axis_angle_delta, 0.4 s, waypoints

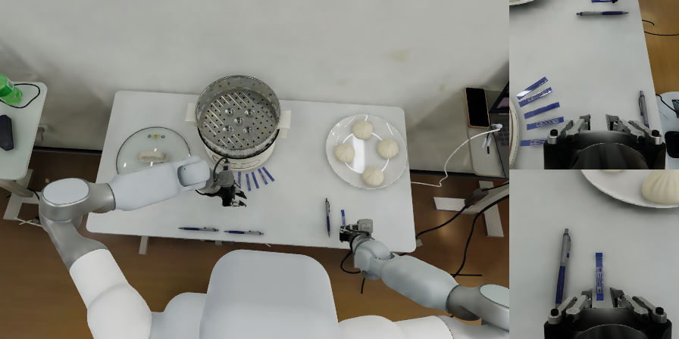R 381 -336 14, 50 4 -87, 10 -99 1, 26. L 431 37 78, 1 -50 -86, -100 -1 0, 25. Camera 59 -9 1381, 35 1 -93, 7 -100 1

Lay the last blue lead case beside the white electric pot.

right position: 0.1 0.2 -0.2; rotation: 0.80 0.58 0.11 0.2; gripper: 0.0
left position: 0.0 0.1 0.0; rotation: 0.25 -0.25 -0.94 0.1; gripper: 2.7
